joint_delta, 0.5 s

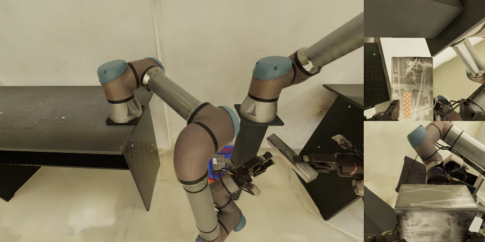R joints -60 -48 126 -106 -124 -134, -197 -399 646, 36 85 -39, -30 50 81, 78. L joints 314 13 58 53 -42 147, -176 -325 647, 24 -80 55, -30 48 82, 87. Camera -566 1 1115, 80 5 -59, 4 -100 -3

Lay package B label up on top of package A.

R731688450286638428460 L500500499500500500501
